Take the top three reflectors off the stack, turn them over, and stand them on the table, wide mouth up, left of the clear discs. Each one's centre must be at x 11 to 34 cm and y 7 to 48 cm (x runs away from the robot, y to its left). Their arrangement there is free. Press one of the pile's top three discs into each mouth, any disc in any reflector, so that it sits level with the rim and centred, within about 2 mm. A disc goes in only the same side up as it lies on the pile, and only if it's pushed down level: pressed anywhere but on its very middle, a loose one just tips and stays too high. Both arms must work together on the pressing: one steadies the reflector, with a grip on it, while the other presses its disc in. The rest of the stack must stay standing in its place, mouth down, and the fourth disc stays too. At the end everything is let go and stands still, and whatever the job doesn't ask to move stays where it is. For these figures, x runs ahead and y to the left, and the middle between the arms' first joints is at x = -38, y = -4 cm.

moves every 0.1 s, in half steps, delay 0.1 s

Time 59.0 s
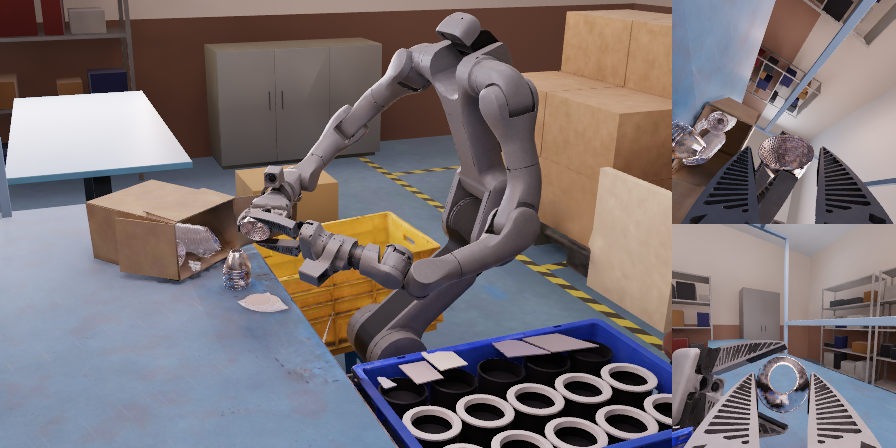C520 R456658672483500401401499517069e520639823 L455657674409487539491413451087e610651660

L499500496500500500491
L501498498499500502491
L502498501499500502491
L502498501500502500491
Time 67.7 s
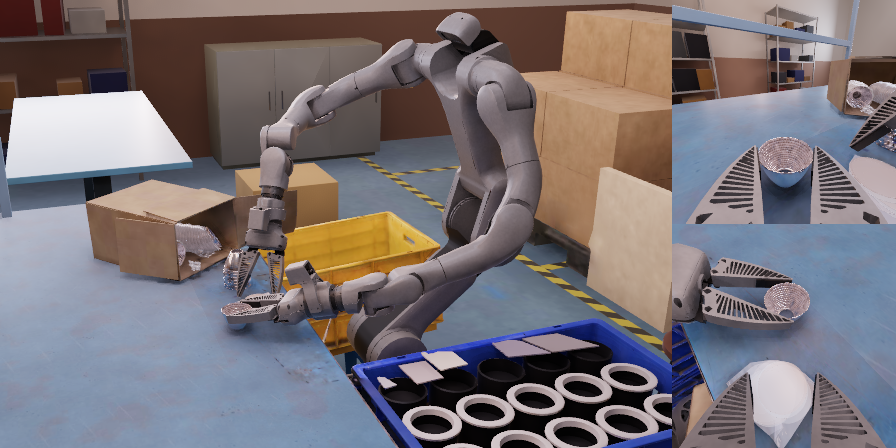C520 R454708685487587452403499525082e494621798 L444704656407526525526500597071e600643644

hold
hold
hold
hold
R500502500
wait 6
R500500500500500500493
R500500500500500500493
R500500500500500500486
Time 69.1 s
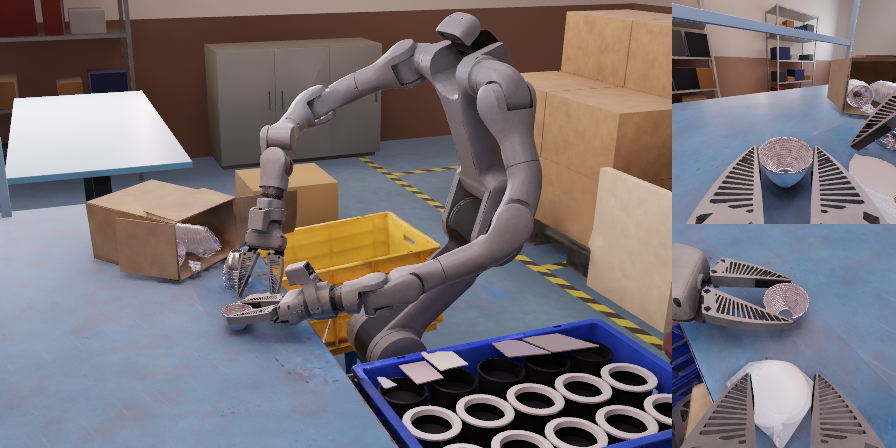C520 R454708685487587452403499525078e494621798 L444704656407526525526500597071e600643644

R500500500500500500486
R500500500500500500486
R500500500500500500486
R500500500500500500489
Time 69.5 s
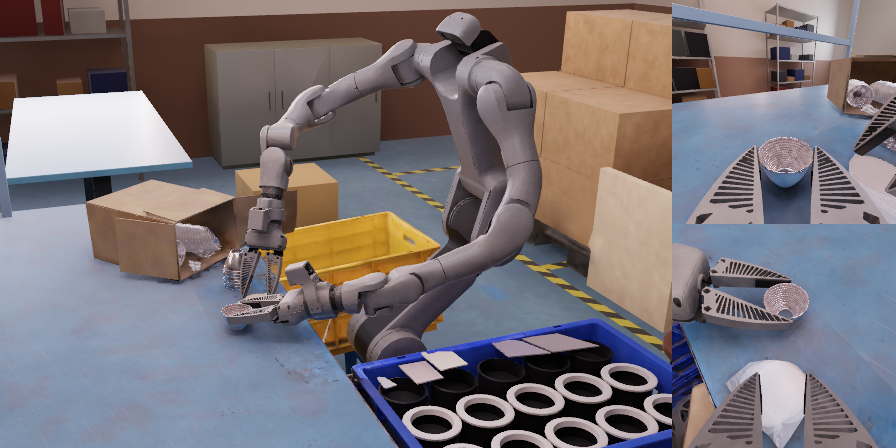C520 R454708685487587452403499525056e494621798 L444704656407526525526500597071e600643644

R502500501500500500494
R500500500500500500494
R500502500500500500494
R500502500500500500504
R500500500
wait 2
R500476500
R500450500
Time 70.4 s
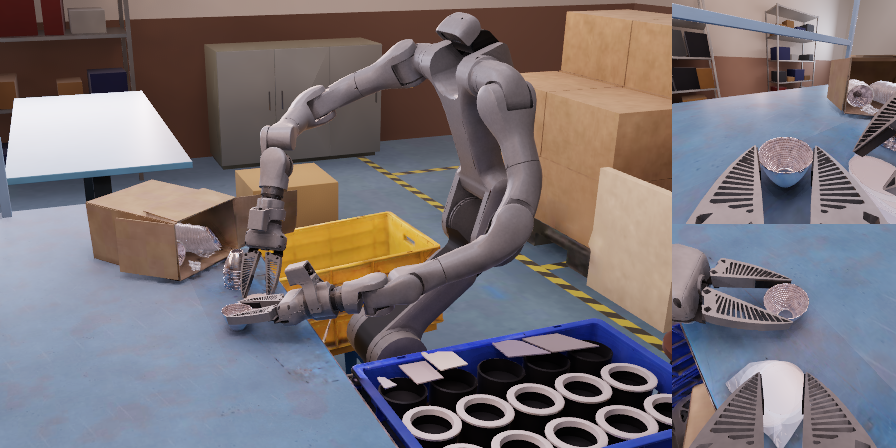C520 R454708685487587452403500524054e494620798 L444704656407526525526500597071e600643644

R487426483
R480418467
R476440442
R474466431
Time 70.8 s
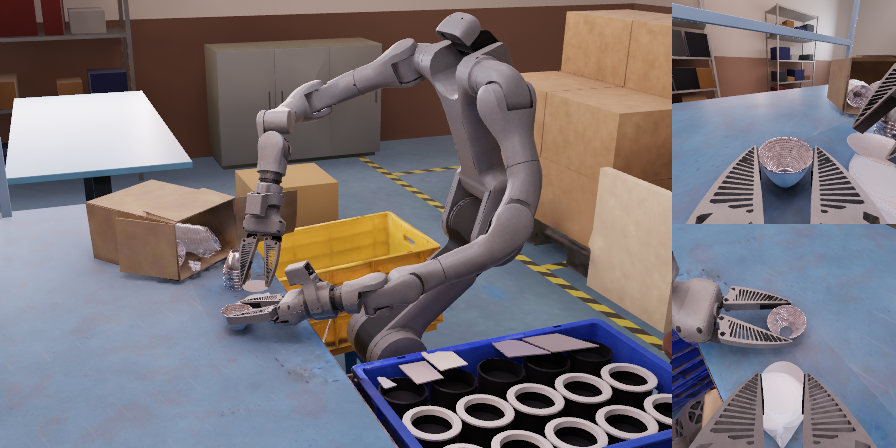C520 R453696680488587452403500525054e491617794 L444704656407526525526500597071e600643644

R479482435
R480486433
R480488433
R482486438
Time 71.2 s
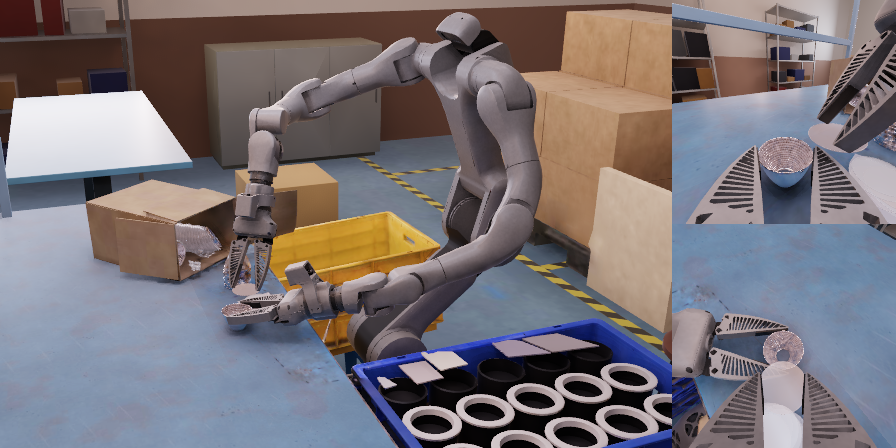C520 R448694667488587452403500525054e490613779 L444704656407526525526500597071e600643644

R487488455
R489496466
R491506471
R492508476
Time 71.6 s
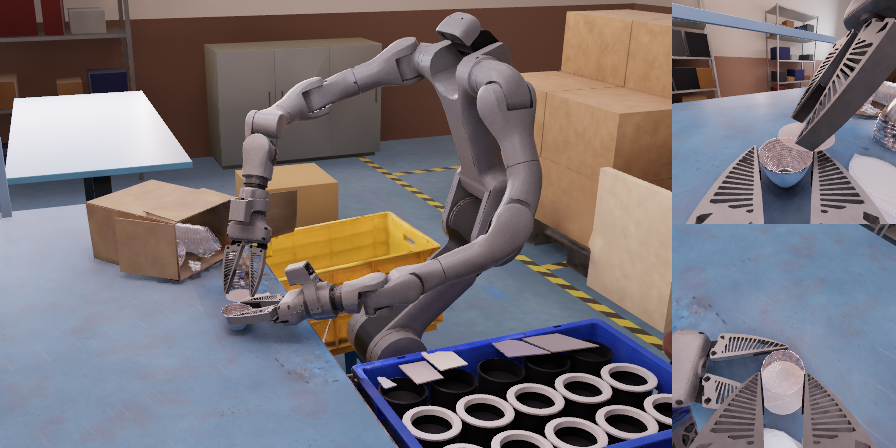C520 R446695661487587452403500525054e491611771 L444704656407526525526500597071e600643644

R493504478
R494502483
R495500485
R494500487
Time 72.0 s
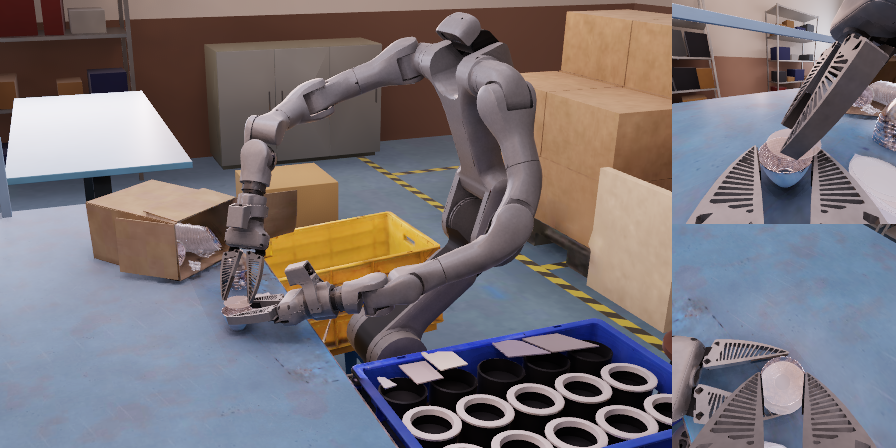C520 R445697657488587452403500525054e493611767 L444704656407526525526500597071e600643644

R494500487
R494500487
R494500487
R495498490
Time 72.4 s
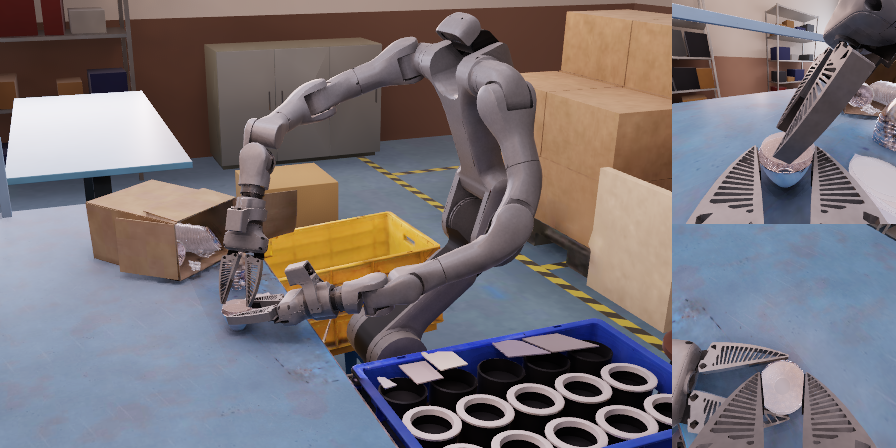C520 R445699656488587452403500525054e494611765 L444704656407526525526500597071e600643644

R496494494
R497494497
R497494497
R496494499
R496494499
R496496499
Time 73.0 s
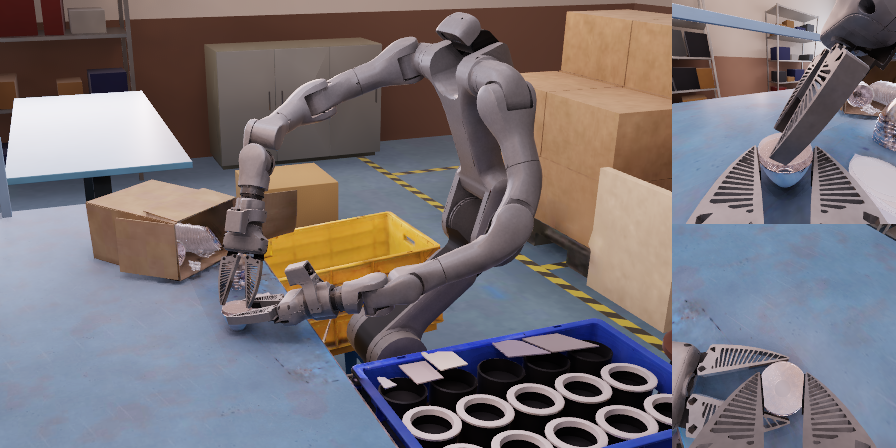C520 R445698655488587452403500524054e494611764 L444704656407526525526500597071e600643644

R496496499
hold
hold
hold
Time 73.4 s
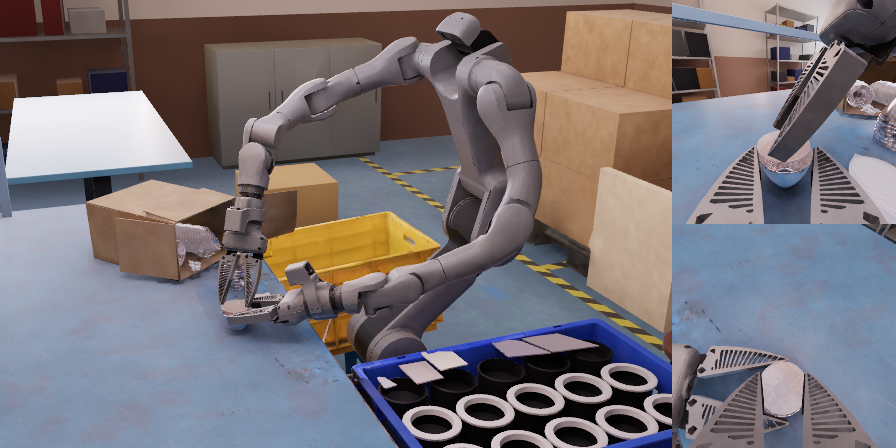C520 R444698655487587452403499525054e494610764 L444704656407526525526500597071e600643644

hold
R503500503
R505500504
R502502505
R503504503
R505504504
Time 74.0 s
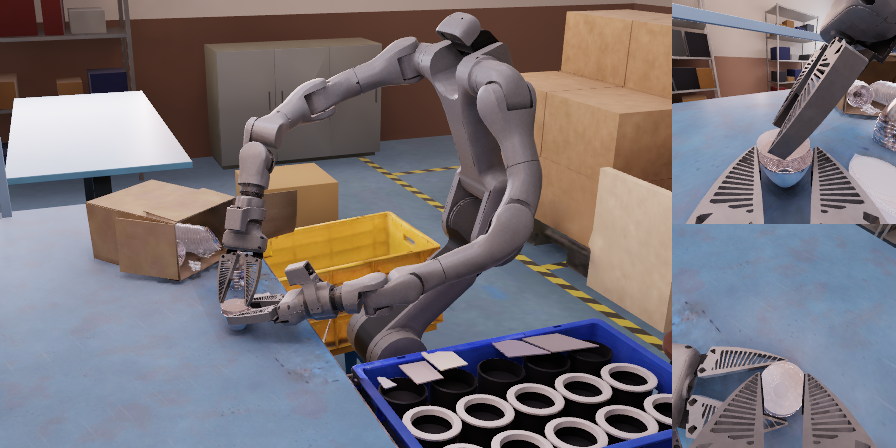C520 R444697655487586452403498524054e494610765 L444704656407526525526500597071e600643644

R506504502
R505504504
R503504503
hold
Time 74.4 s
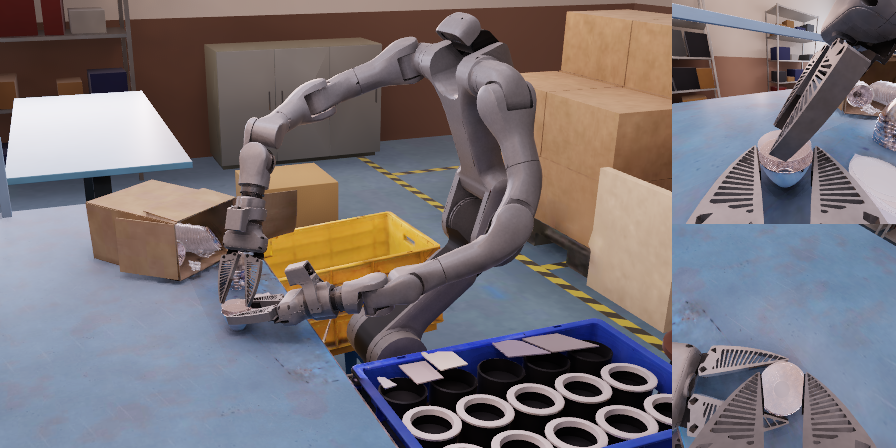C520 R445698655487587452403499524054e494611765 L444704656407526525526500597071e600643644

hold
hold
hold
R500500500500500500519
R501500498500500500519
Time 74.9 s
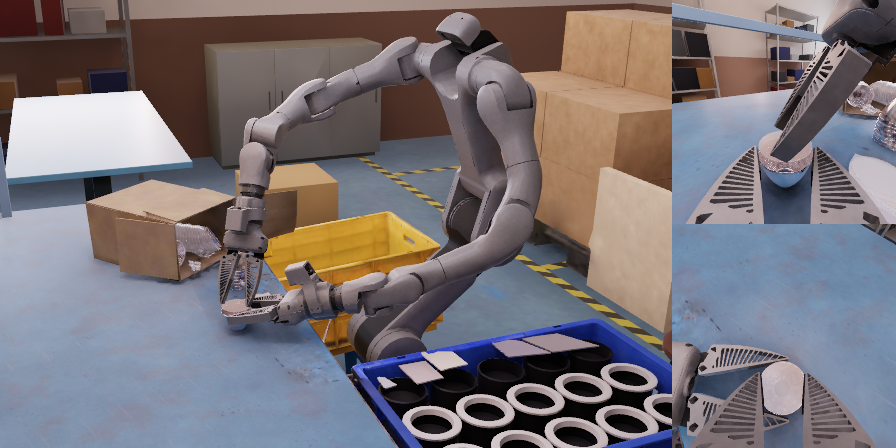C520 R445698655487587452403499524056e494611765 L444704656407526525526500597071e600643644

R501500498500500500513
hold
hold
hold
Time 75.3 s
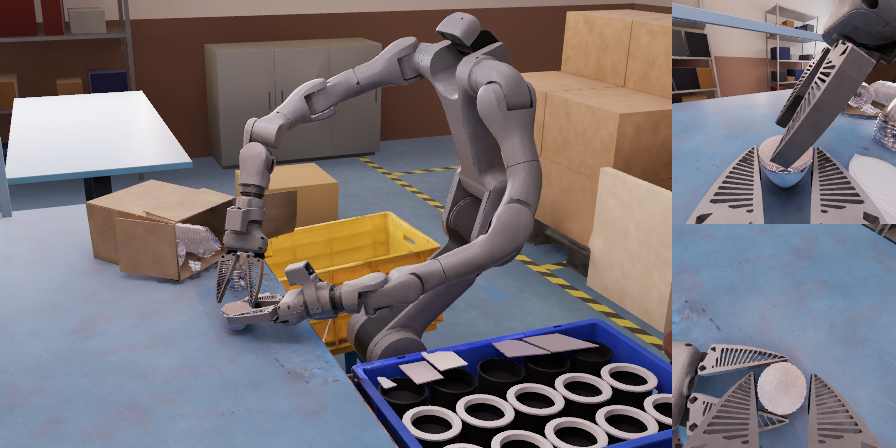C520 R445698655487587452403499525071e494611765 L444704656407526525526500597071e600643644

hold
R500494500
R500486500
R500488500
R494492500
R493496502
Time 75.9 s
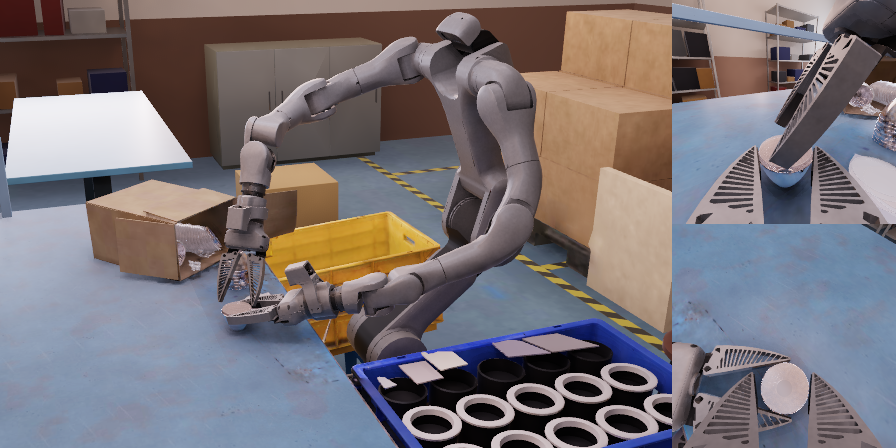C520 R446697655488587452403500524071e494610765 L444704656407526525526500597071e600643644

R496496501
R496496499
R496496501
R497496501
hold
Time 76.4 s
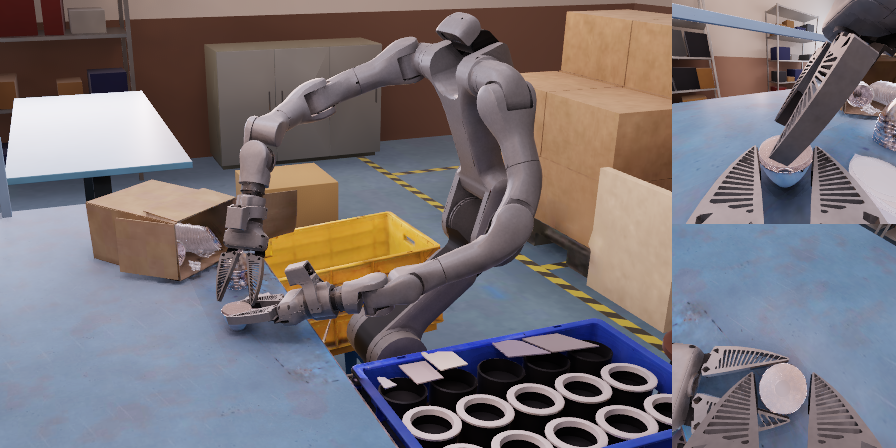C520 R445696655487587452403499525071e493610765 L444704656407526525526500597071e600643644

hold
hold
R498500499500500500460
R499500497500500500460
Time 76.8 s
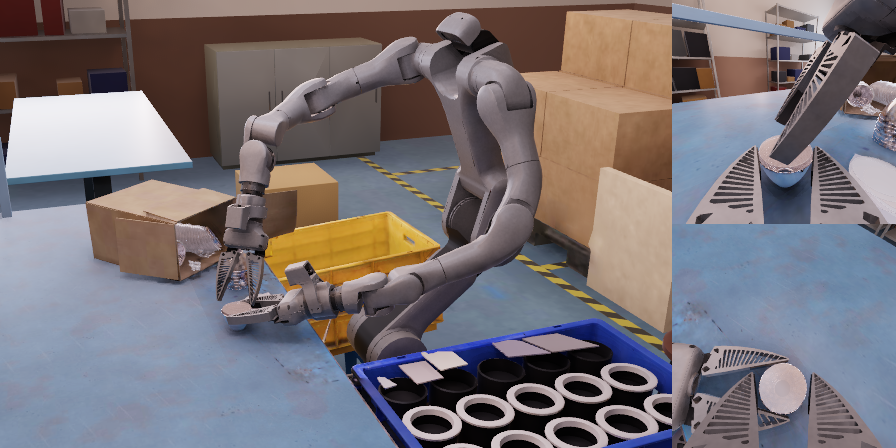C520 R445696655487587452403499524062e493610765 L444704656407526525526500597071e600643644

R499502497500500500460
R501504496500500500473
R501506498500500500482
R501508498
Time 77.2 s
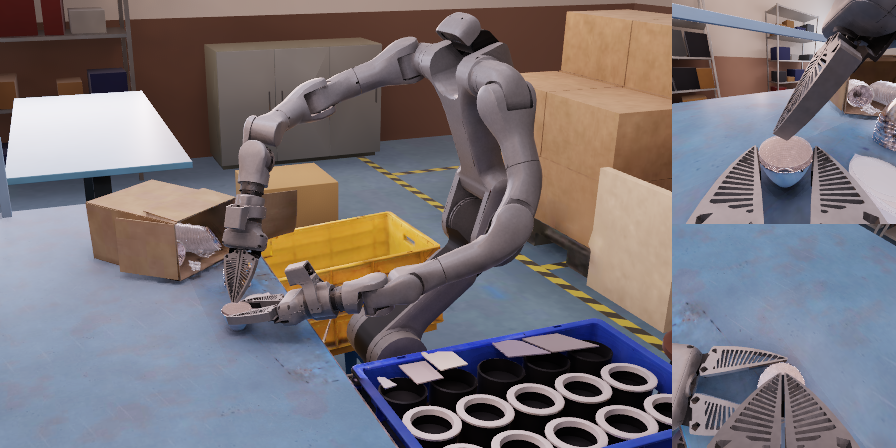C520 R444696655487587452403500525000e493610765 L444704656407526525526500597071e600643644

R503512499
R505512498
R505514498
R504514499
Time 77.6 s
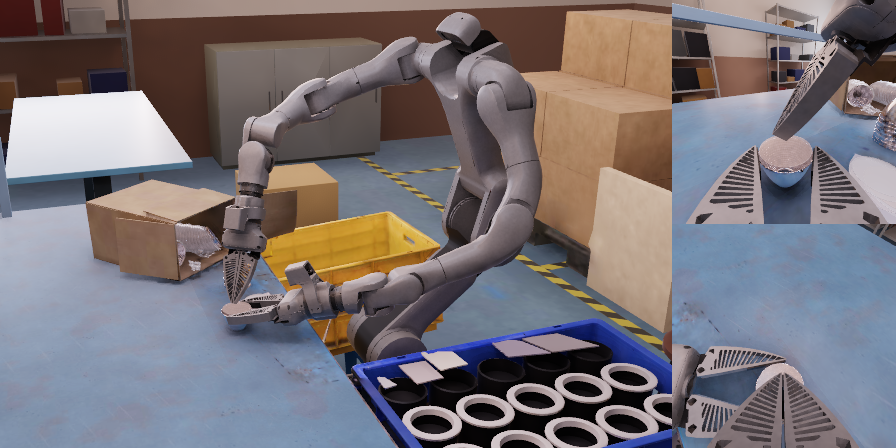C520 R444697655487587452403499525000e494610765 L444704656407526525526500597071e600643644

R506514500
R507514498
R504514499
R504514499
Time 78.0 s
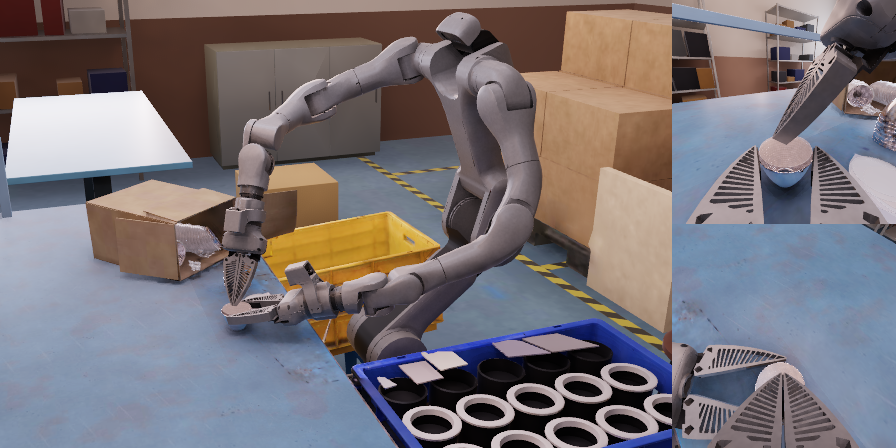C520 R444699655487587452403499525000e494611764 L444704656407526525526500597071e600643644

R504514499
R505514498
R505512498
R507512498
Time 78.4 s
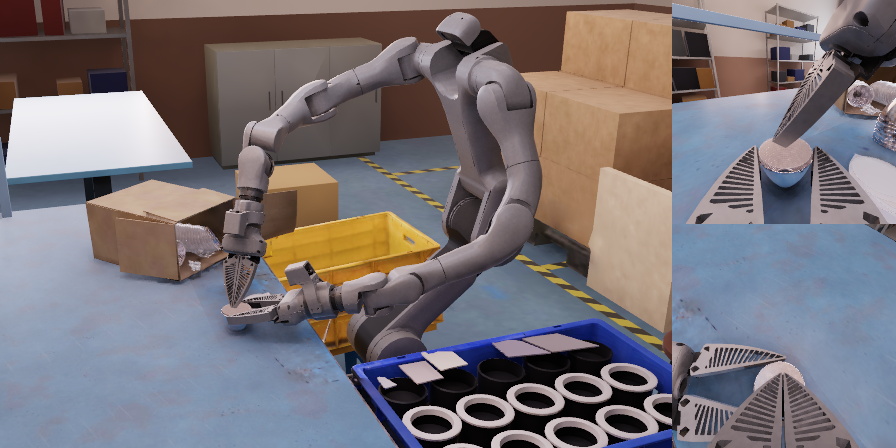C520 R444700655487587452403499525000e494611764 L444704656407526525526500597071e600643644

R506514500
R506514500
R504514499
R505514498
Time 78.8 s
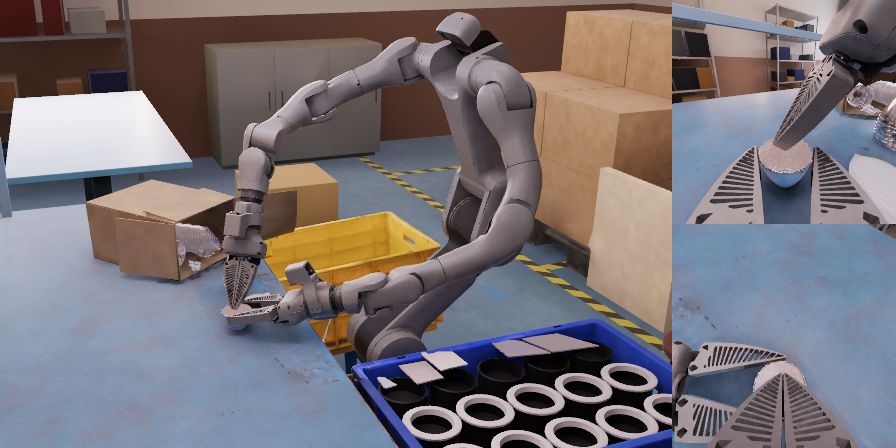C520 R444701655487587452403499525000e495612764 L444704656407526525526500597071e600643644

R500500500
R500500500
R502500501
hold
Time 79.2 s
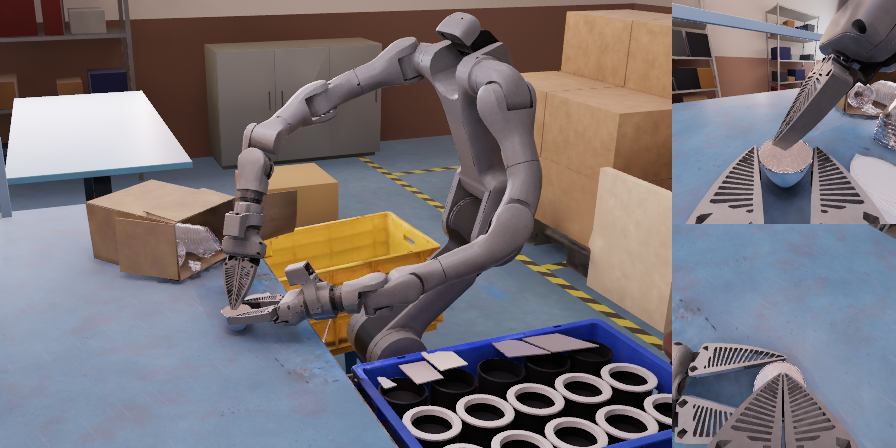C520 R444701655487586451403500525000e495611764 L444704656407526525526500597071e600643644

R501488503
R499474502
R497480501
R497492501
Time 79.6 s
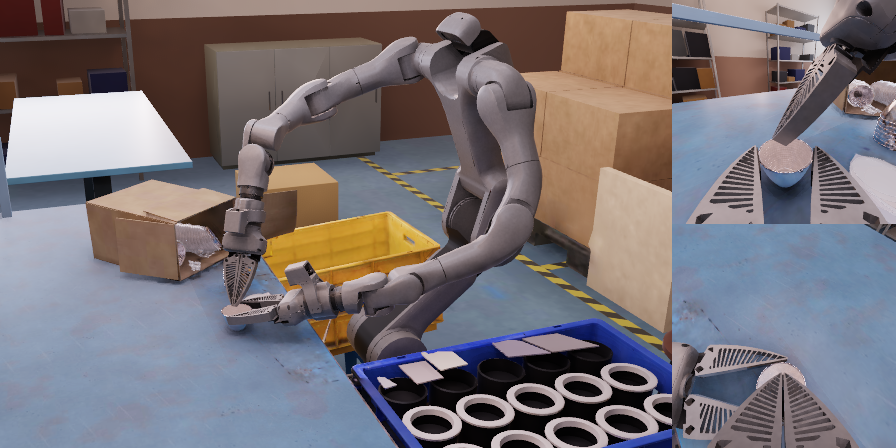C520 R444698655487587452403500525000e494611764 L444704656407526525526500597071e600643644

hold
hold
hold
R496476518500504500540 L500500500499500502518
R493452536500504500540 L500500500499500502518
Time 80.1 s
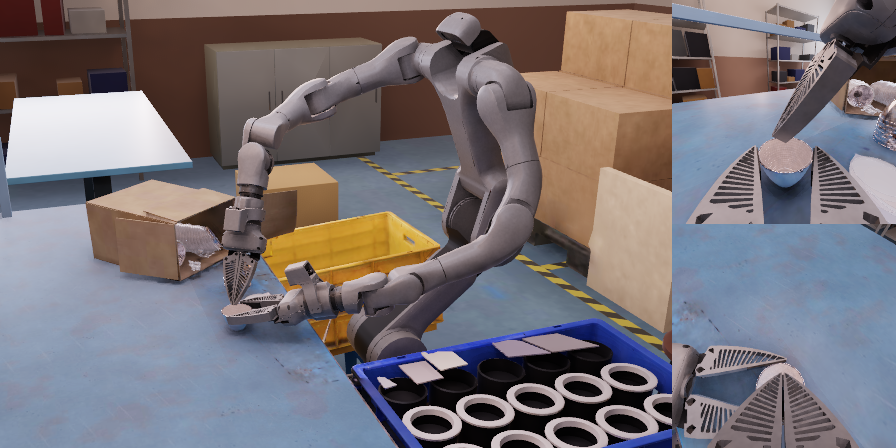C520 R444697655487587452403500525006e493610765 L444704656407526525526500597074e600643644

R491456542500504500540 L500498500499500502511
R489466553500506500540
R491476565500508500540
R493484576502510501526
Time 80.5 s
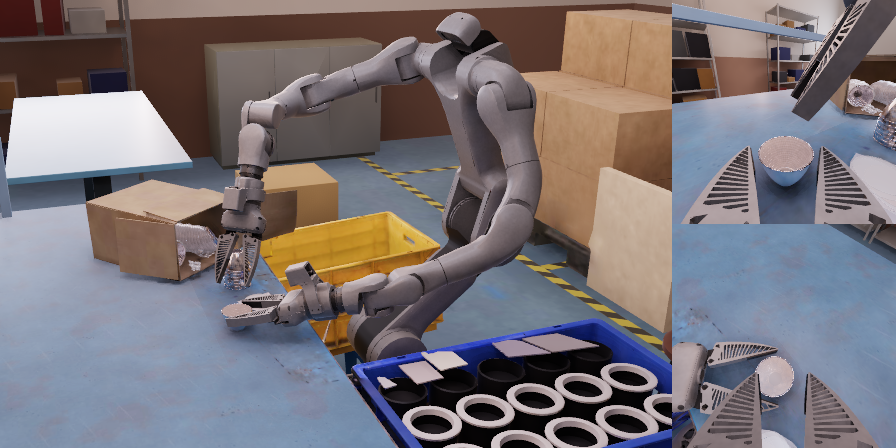C520 R442686665485586451404500529075e489609775 L444704656407526525526501597087e600643644

R497498550503506499510
R498508552503504499500 L511498498
R499506566501506498500e493502566 L523494496
R496508580501510498500e495502579 L529490491
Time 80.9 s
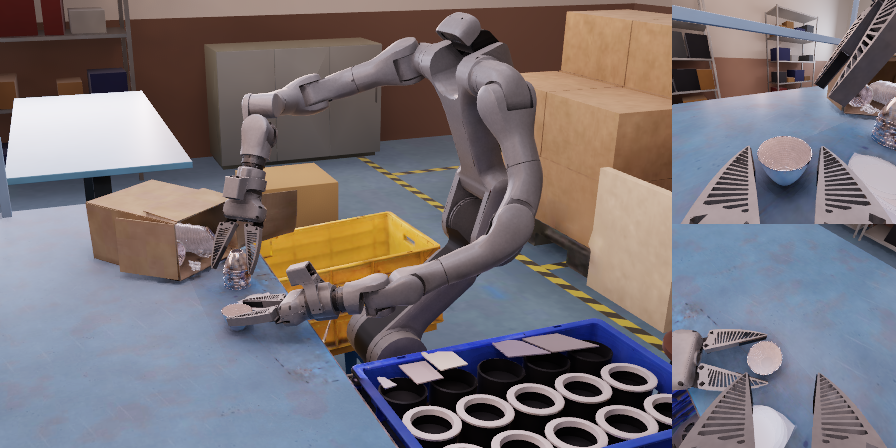C520 R442684674483586452406500533084e488610784 L445703656407526525526501597087e601643644

R490504552499508502500 L519496494
R491504548499506502500 L524490492
R497506561500508500500 L534476489
R493508576501510498500 L543476488
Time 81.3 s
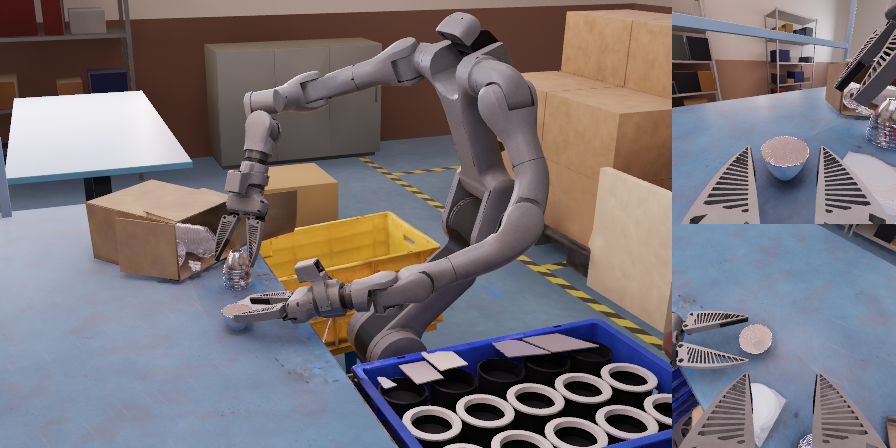C520 R440684687479586453408499539084e488611797 L451699654406525525526501597087e607641643

R499510551501506498500e501490549 L530492494
R498510552501506498500e503486550 L526480499
R488496562499508502500 L530456500
R487498576499510502500 L537448503
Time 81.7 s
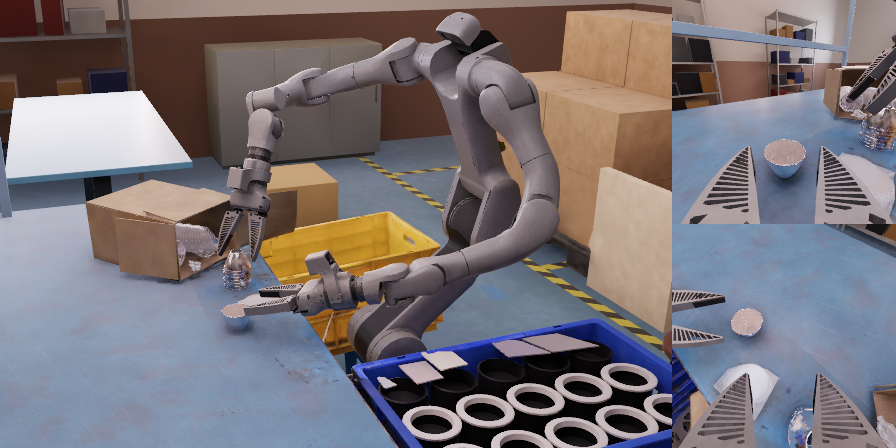C520 R439685699478586455410499543084e489610807 L456692653406525525526501597087e615638641

R495506547500506500500 L528476506
R497508550500506500500 L537482509
R497504561500508500500 L548470509
R493506576501510498500 L558466515
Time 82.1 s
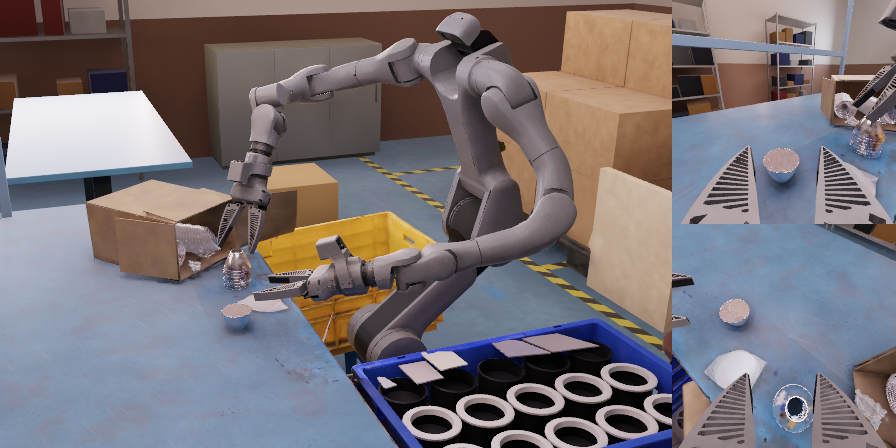C520 R439685709476586455411499546084e492609816 L462685654406525525526502597087e623634640

R495506547501506498500 L563470519
R501506515 L563472519
R505504498 L557476519e557474512
R505504498e500492506 L538490514e538486514
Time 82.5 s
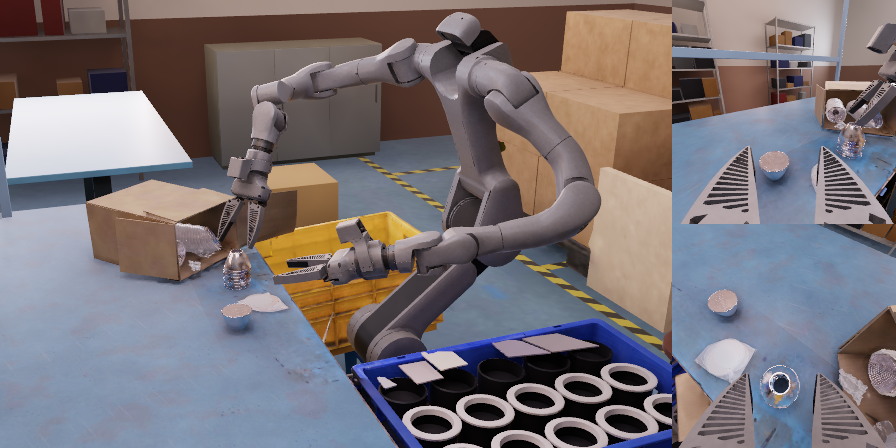C520 R437685717475587457413499549084e494608822 L473677656406524524526502597087e634628640

R505502498e499490508 L531492514
R499496497 L531488509
L528488510
L523492506
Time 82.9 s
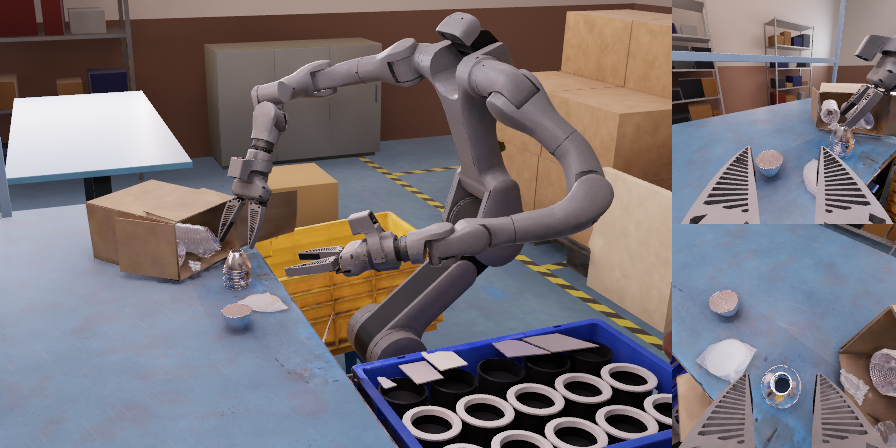C520 R438685717475587457413500549084e494607823 L479673658406525525526502597087e641625642

L519494505
L516496504
L513496505
L511496504
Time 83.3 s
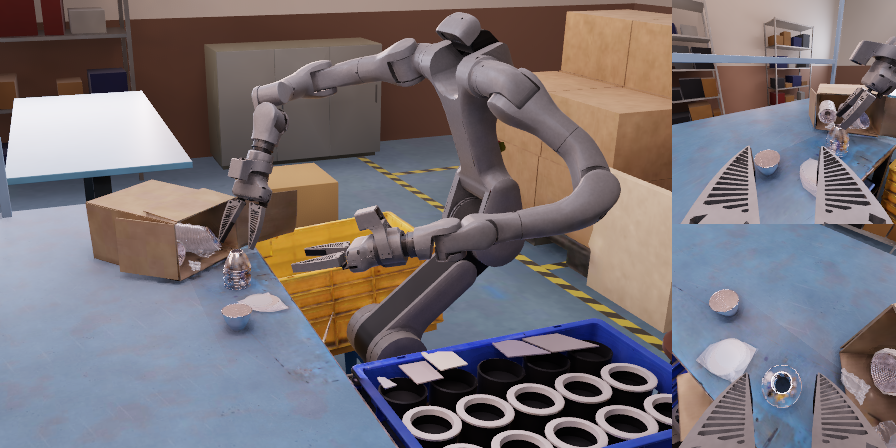C520 R438686717475587457413500549084e494607823 L482671659406525525526501597087e644623642

L510498502
L510498502
L509496503
L506498502
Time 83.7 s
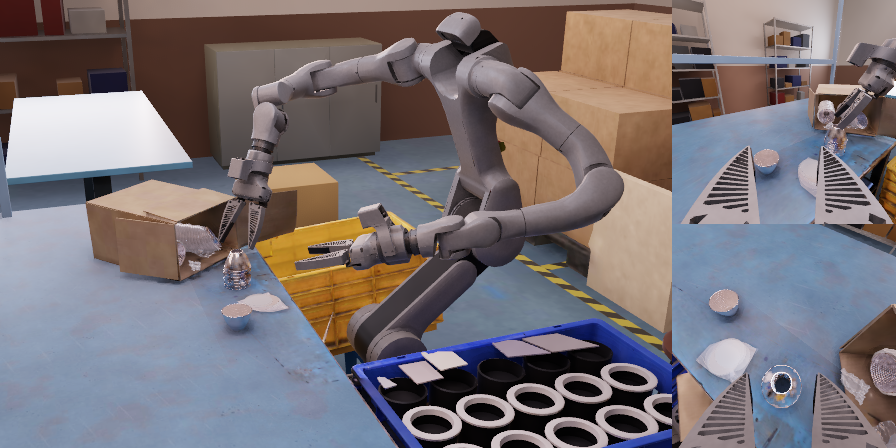C520 R438685717475587457413500549084e494607823 L484670659406525525526502597087e646621643

hold
hold
hold
R501524498
R501544498
